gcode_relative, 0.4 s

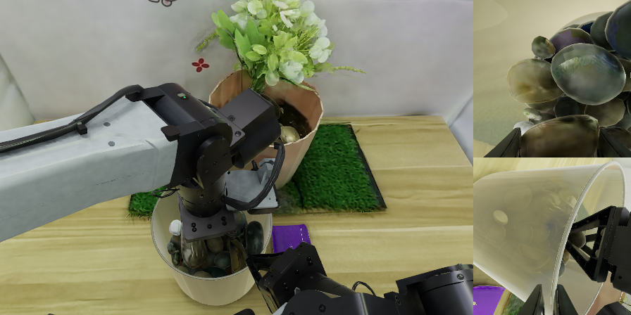R 100 50 149, 61 52 -60, 45 39 80, 10. L 196 116 109, 20 -2 -98, -96 -18 -20, 50. Camera -38 96 557, 61 -5 -79, -5 -100 3

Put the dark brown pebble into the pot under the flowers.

T1 G91 G1 X0.0 Y0.0 Z0.0 A0.0 B0.0 C0.0 S5.6
T2 G91 G1 X-0.5 Y-23.1 Z62.8 A9.9 B-7.8 C-15.2 S45.0
